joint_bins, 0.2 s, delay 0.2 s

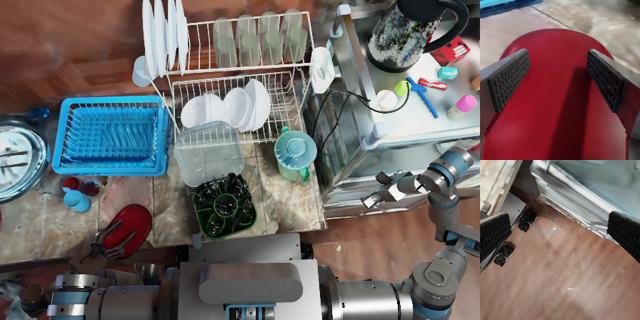R joints 142 -46 -95 -118 72 142 1, 328 -418 191, 21 1 -98, 60 -79 12, 92. L joints -87 -102 5 -113 -66 123 95, 249 423 28, 71 -54 -46, -61 -80 0, 59. Camera 32 12 1321, 34 0 -94, -2 -100 -1

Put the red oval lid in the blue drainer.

128 128 128 128 128 128 128 252 126 129 121 129 129 134 132 163
